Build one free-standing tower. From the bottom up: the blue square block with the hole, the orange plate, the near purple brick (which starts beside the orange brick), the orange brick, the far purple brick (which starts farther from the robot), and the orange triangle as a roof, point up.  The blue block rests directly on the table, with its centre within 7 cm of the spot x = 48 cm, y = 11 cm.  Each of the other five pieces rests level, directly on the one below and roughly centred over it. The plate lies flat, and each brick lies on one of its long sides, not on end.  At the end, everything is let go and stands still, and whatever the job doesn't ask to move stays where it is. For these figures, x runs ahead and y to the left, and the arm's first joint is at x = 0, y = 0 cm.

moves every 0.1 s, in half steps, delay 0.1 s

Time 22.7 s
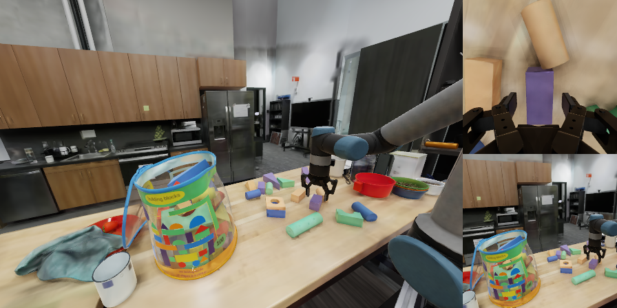C516 R590603395500600500576500435058

R499532497
R499520497500500500460
R499510497500500500460
R499500497500500500460
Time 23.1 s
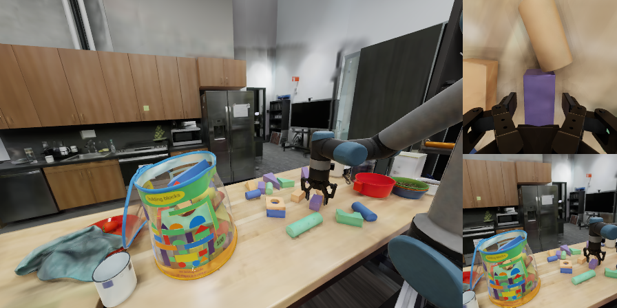C516 R590607395500600500576500435058

R499492497
R498492499498500499460
R498492499500500500466
R498494499500500500467
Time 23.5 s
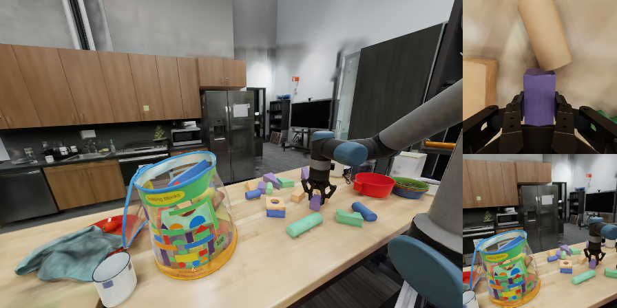C516 R590606395500600500576500435033

R498496499500500500467
hold
R494482498
R491466497
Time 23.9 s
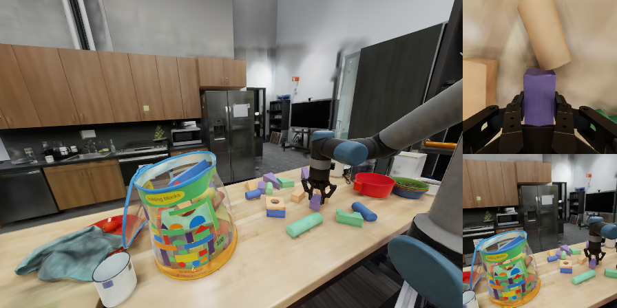C516 R590606395500600500576500435033

R469438493500494500490
R448414491500488500490
R399408486500470500490
R356408481500452500490
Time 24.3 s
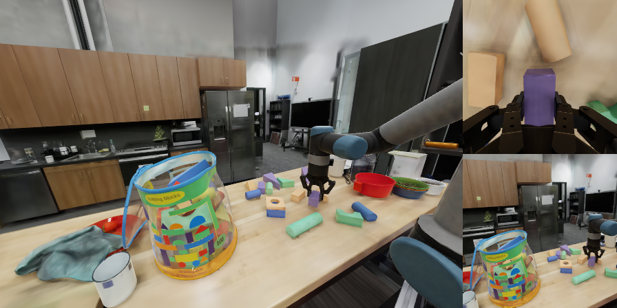C516 R587600394500600500577500437033

R319418476500436500490
R295430473500424500490
R293448472500426500490
R295464471500432500490
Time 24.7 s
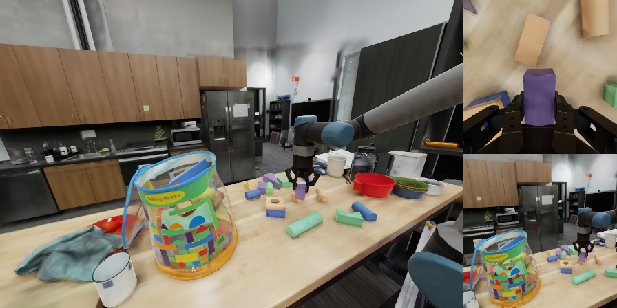C516 R567589392500600500590500456033

R334490475500448500490
R373510481500464500490
R418516487500478500490
R452516493500488500490
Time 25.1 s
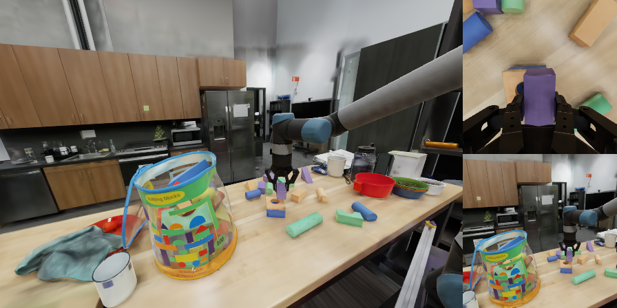C516 R547586389500600500598500478033

R474512497500494500490
R485508499
R494504500
hold
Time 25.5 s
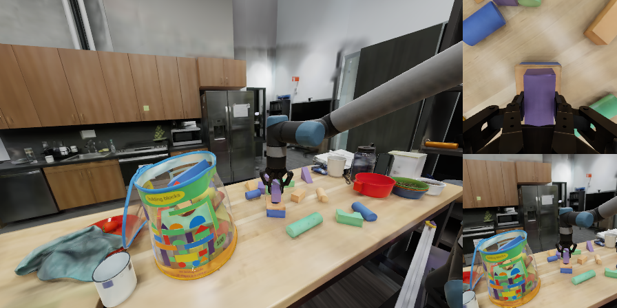C516 R542588388500600500598500482033

hold
R504498500
R504498500
R504498500
R504498500
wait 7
R499510502
R499520502
R499528502
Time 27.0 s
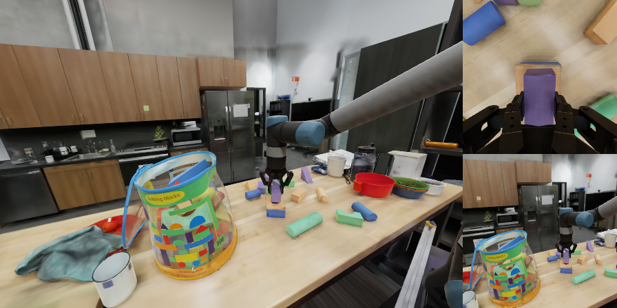C516 R542588388500600500598500482033

R499534502
R499530502
R499526502
R499518502498500499528
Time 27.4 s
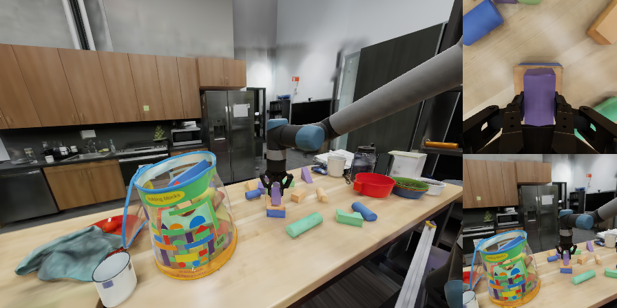C516 R542591388500600500598500482033

R500514500498500499528
R500510500500498500528
R500508500500498500528
R499506502500498500527
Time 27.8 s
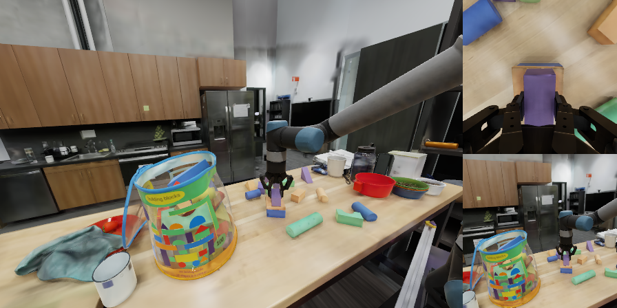C516 R542593388500600500598500482041

R499504502500500500512
R499504502
hold
R499484502
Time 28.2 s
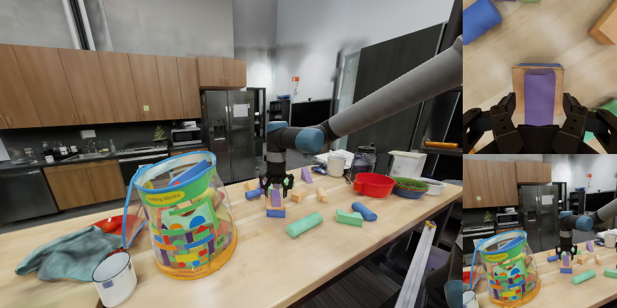C516 R542593388500600500598500483061

R500464500
R507430505
R514398509500504500500
R550408533500522500500
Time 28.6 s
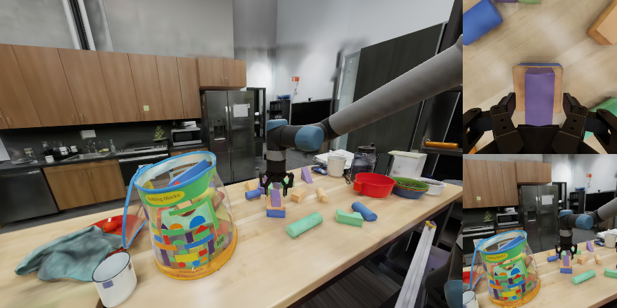C516 R543590388500600499598500482061

R584426555500538500500
R626470581502568501500
R656508598502590501500
R664538604502598501500
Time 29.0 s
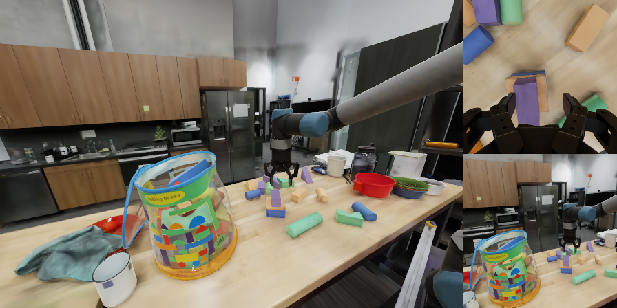C516 R551582394500600499595500468061

R666558604500598500500
R635560584500578500500
R604560564500558500500
R568544540500536500500
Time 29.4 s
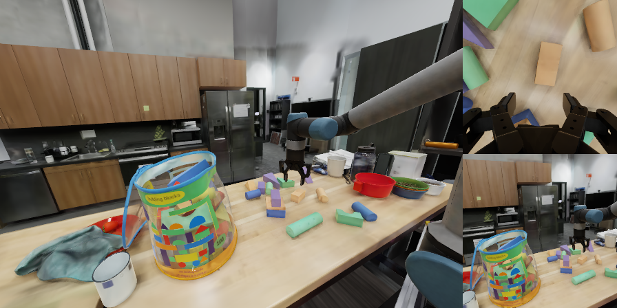C516 R570588407500600500576500435061

R541528522500520500500
R522516510500510500500
R509506503
R504502501
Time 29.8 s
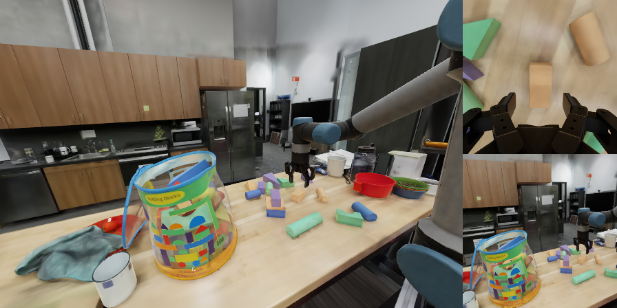C516 R576592410500600500568500427061

hold
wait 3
R501510498500498500495
R501520498500498500495
R501540498500498500495
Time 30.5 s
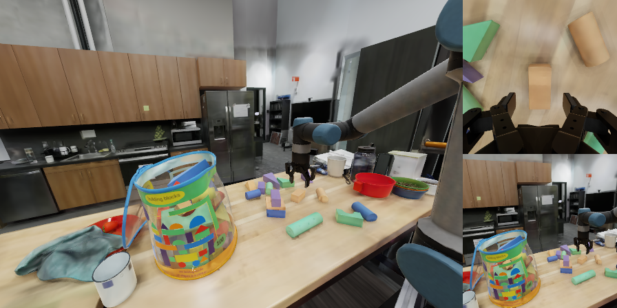C516 R577593411500600500567500426061

R500558500
R500570500
R500578500
R500568500
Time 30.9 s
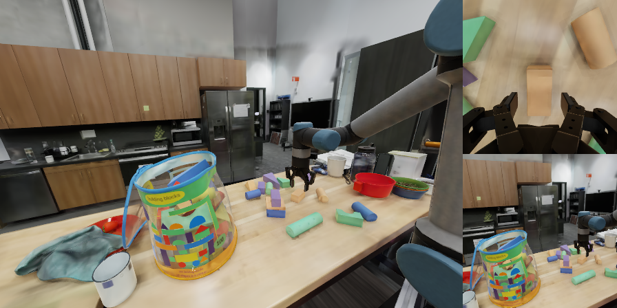C516 R577599410500600500568500426056

R500556500
R500540500
R500530500
R500516500500500500460
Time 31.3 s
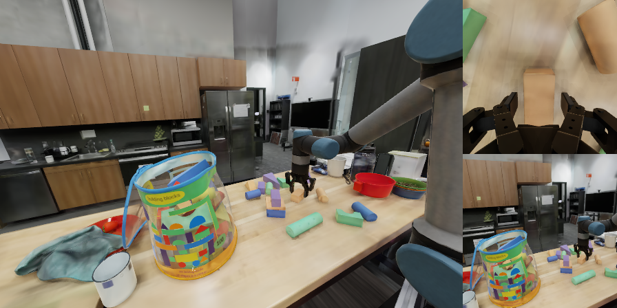C516 R577606410500600500568500426056

R500508500500500500460
R500496500500500500460
R500488500
R500488500500500500460
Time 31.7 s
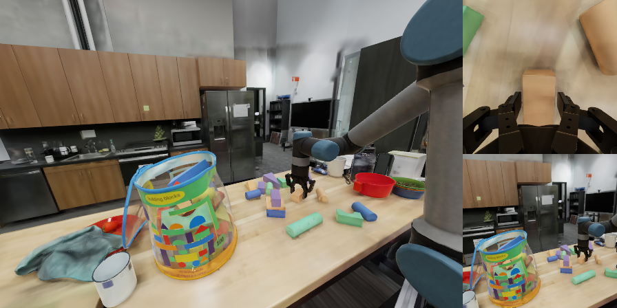C516 R577607410500600500568500426041

R499488502500500500466
R499490502502500501466
R499492502502498501466
R499492504
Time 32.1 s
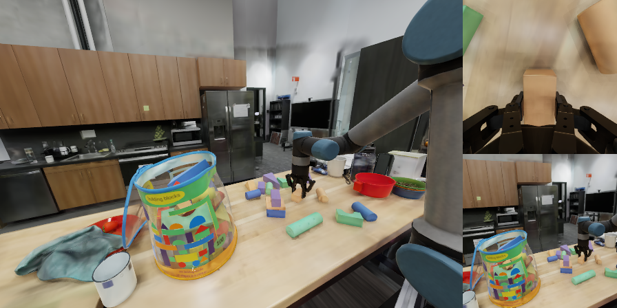C516 R577607410500600499568500426034

R499494502
R499494502
R499496502
hold
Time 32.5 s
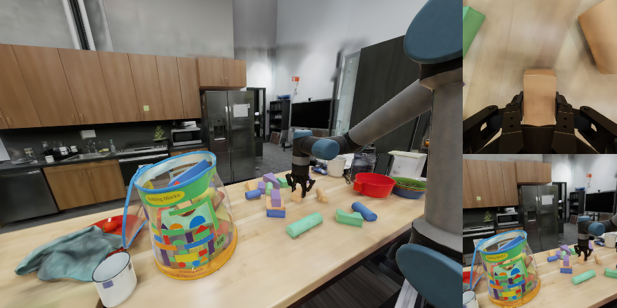C516 R577606410500600500568500427034

hold
R499482502
R499464502
R483420489500492500490
R465384479498484499490
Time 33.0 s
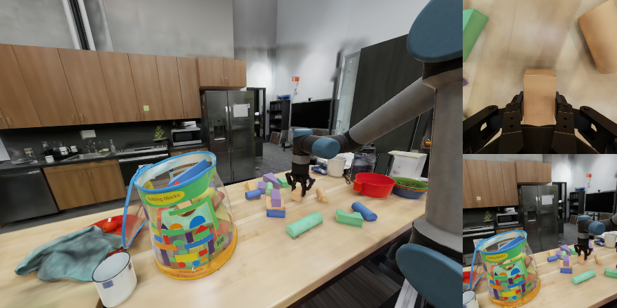C516 R577604410499600500568501427034

R426364451499458497490
R392356430499436497490
R361366408501416498490
R341378394500404500490
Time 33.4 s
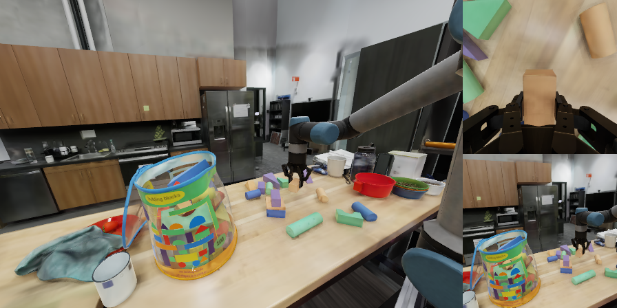C516 R569589406500600500578500437034

R341410394500410500490
R346438396500420500490
R381478418500442500490
R412510439500462500490
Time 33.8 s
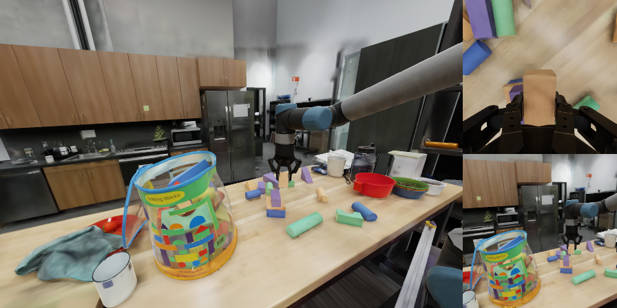C516 R551577395500600500595500470034

R446520461498478499490
R468522477498488499490
R483516487498494499490
R490512492
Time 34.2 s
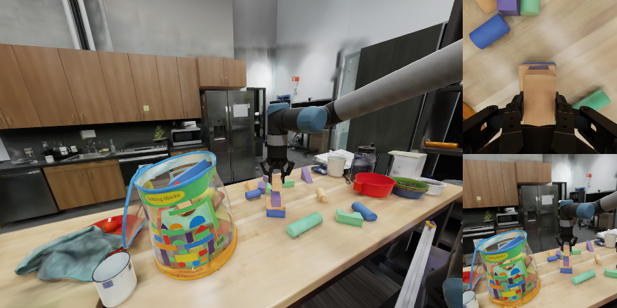C516 R543577389499600501598501481034

R496510494
R498510495
R498508495
R500506496
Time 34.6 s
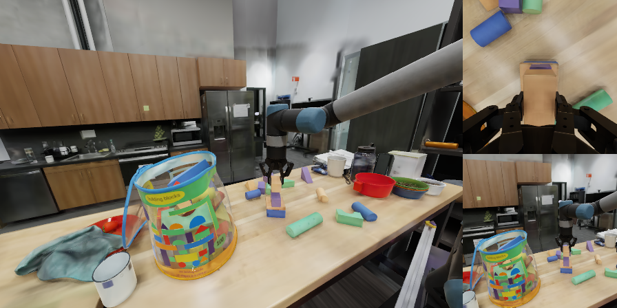C516 R542578389499600500598501482034

R499504497
hold
hold
hold
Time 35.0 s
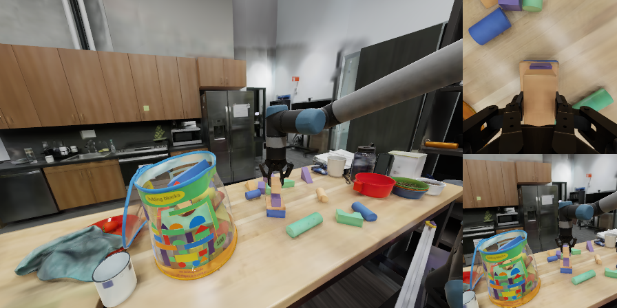C516 R542579388500600500598500483034

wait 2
R502508501
R502516501
R502524501
R502530501
R502526501
R502522501
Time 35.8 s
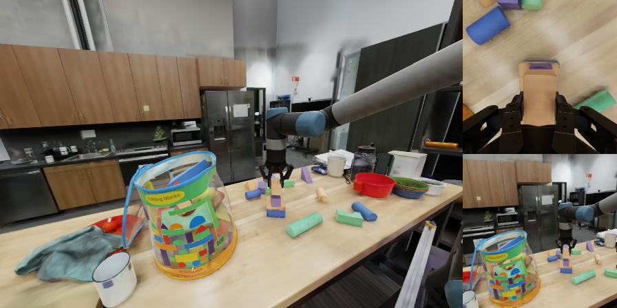C516 R542581388500600500598500483034

R501514503500500500526
R501510503500500500526
R501506503500500500526
R502504501500500500526
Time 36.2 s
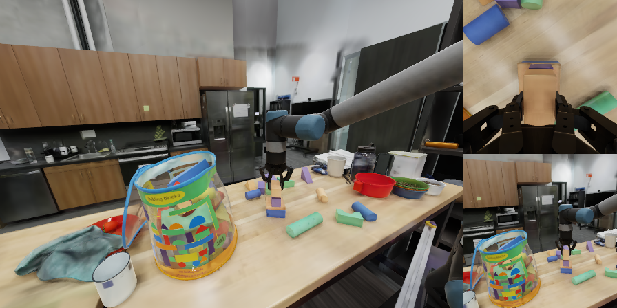C516 R542583388500600500598500483034

R502502501500500500526
R502502501500500500511
hold
hold
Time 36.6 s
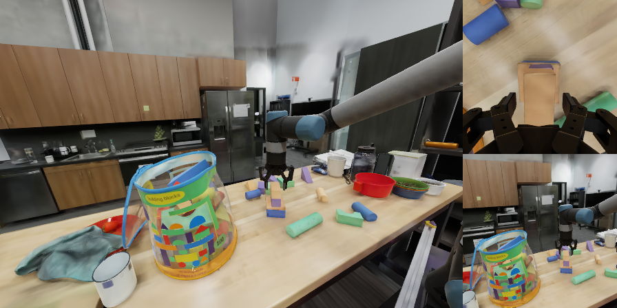C516 R542584388500600500598500483060

R501482503
R499462502
R498438510500498500525
R497418520500496500525
R493436559500466500525
R491458595500436500525
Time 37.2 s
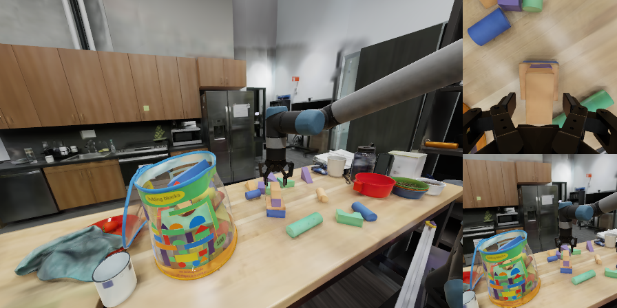C516 R542579389500600499599500484065

R489490617502404501516
R488514630502384501500
R488532630502370501500
R488540626500364500500
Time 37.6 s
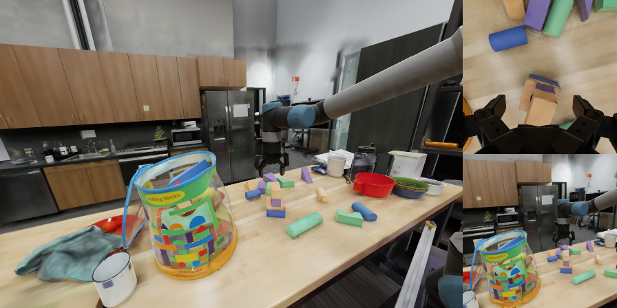C516 R541576401500600500598500518085

R488546626500360500500
R488550624500360500500
R486556629500360500500
R487562634502362501500
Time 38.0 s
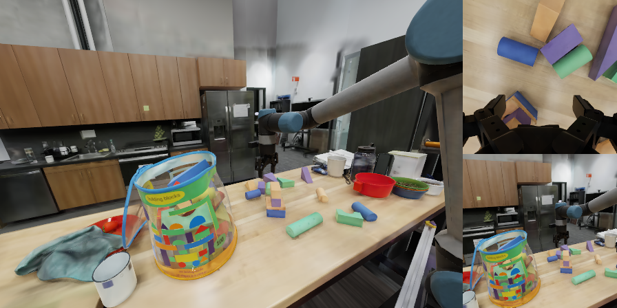C516 R539582416500600499572500569085

R489562617502388501500
R489560598502414501500
R494544568502446501500
R495528541500468500500
